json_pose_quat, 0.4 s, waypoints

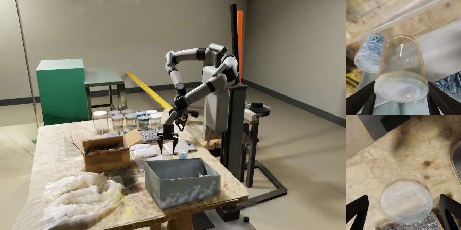R 221 -18 69, -8 3 -100, 50 86 -1, 80. L 476 417 146, 16 30 -94, -90 44 -1, 55. Camera 917 1698 831, -32 -88 -34, -94 34 0
{"right": {"position": [0.221, -0.018, 0.069], "rotation": [0.041, -0.260, -0.965, -0.006], "gripper": 0.080}, "left": {"position": [0.476, 0.417, 0.146], "rotation": [0.149, -0.520, 0.836, 0.087], "gripper": 0.055}}

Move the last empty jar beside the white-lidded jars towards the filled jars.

{"right": {"position": [0.223, -0.016, 0.070], "rotation": [0.043, -0.264, -0.963, -0.018], "gripper": 0.084}, "left": {"position": [0.474, 0.417, 0.123], "rotation": [0.150, -0.521, 0.836, 0.091], "gripper": 0.045}}
